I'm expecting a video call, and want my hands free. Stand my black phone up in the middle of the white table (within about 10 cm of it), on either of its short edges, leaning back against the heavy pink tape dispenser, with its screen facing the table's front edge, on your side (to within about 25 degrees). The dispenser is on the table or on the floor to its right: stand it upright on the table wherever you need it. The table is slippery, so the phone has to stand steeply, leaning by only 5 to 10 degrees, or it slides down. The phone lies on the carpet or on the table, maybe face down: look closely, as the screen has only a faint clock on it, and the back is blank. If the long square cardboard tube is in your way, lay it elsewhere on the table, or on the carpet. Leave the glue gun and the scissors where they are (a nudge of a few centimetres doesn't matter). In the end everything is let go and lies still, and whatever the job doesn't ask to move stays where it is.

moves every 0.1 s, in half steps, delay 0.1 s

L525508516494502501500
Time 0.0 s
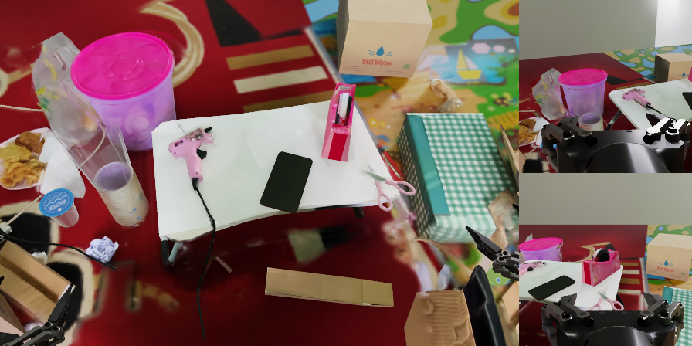C554 R590634329457529586590505543097e602615174 L423632301509528596600500490097e452606146

L549516530488504502500
L565510540488506502500
L542504527494504501500
L542504527494504501500
L550516534489502504500
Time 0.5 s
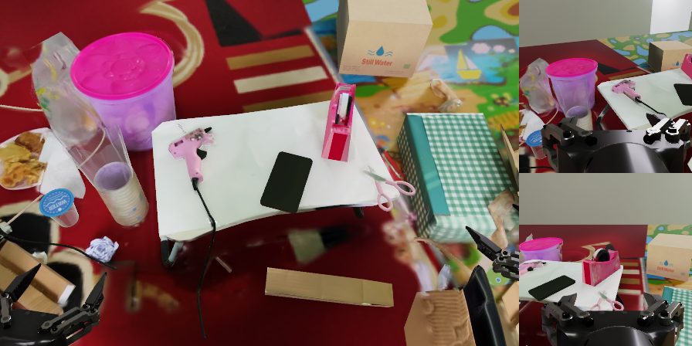C554 R590634329457529586590505543097e602615174 L433637307511537592599500488097e450609150

L566510541488506502500
L544504526492504502500
L539504526493504504500
L552516533488504502500e471514543
L563512541488506502500e469518556
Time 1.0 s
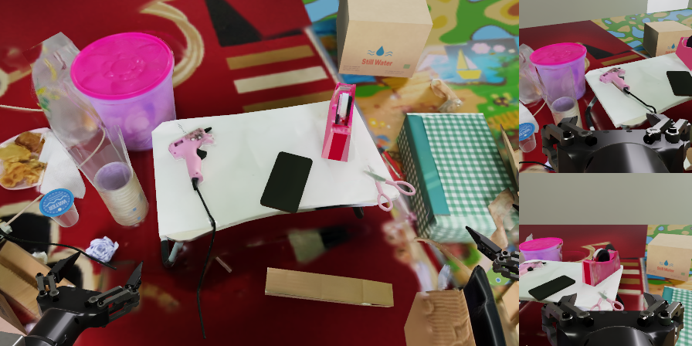C554 R590634329457529586590505543097e602615174 L445641315512547587599501486097e446613159

L543506524492504502500
L541508525492504502500
L551516531488504502500
L562516539488504502500
L537518521489504506500
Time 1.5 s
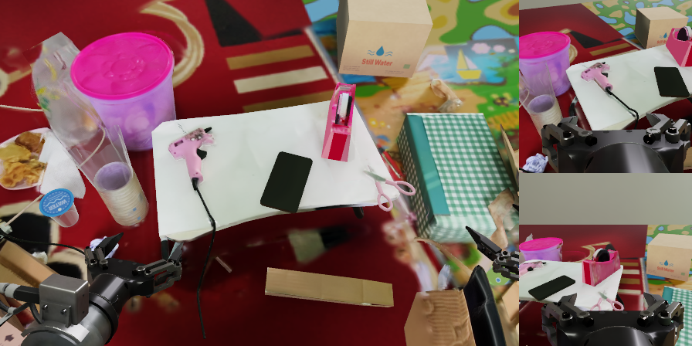C554 R590634329457529586590505543097e602615174 L458644324514556582599500483097e432613173

L541518521490506503500e424464578
L549520530487504505500e422460604
L557520537487506505500
L540514524490506503500
L535516522490504503500e473474581
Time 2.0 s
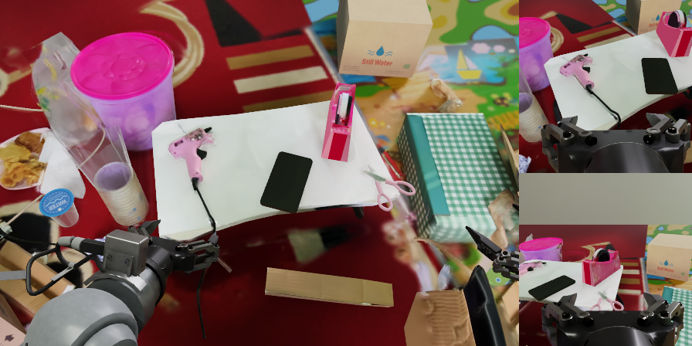C554 R590634329457529586590505543097e602615174 L471648331515564575598500479097e413604197

L545520532487504505500e477470604
L555520538487504505500
L534514525493502504500
L536516524490504503500e502480574
L547520531486504503500e506468599
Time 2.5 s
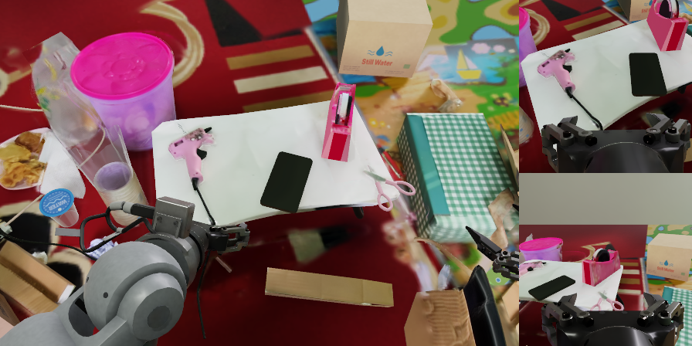C554 R590634329457529586590505543097e602615174 L482653337516572568597500477097e411599218

L554514544489504504500
L533514527493502504500
L532516526491502505500e519476567
L547520531486502503500e526466589
L552514540489504504500
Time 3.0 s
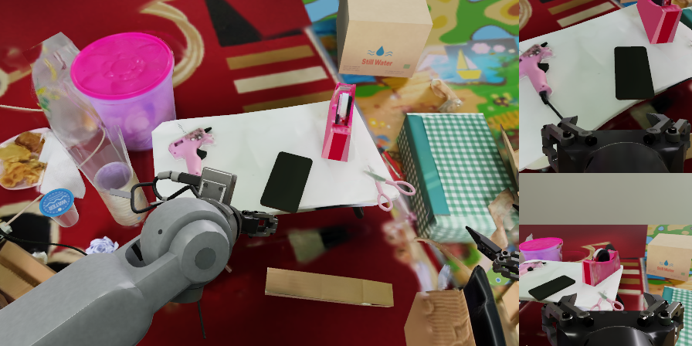C554 R590634329457529586590505543097e602615174 L495657344516579559597499474097e415594239

L527514529493502504500
L520516521492502502500e520474548
L525514521492502502500e520468553
L524508523495500503500
L519508517495500503500
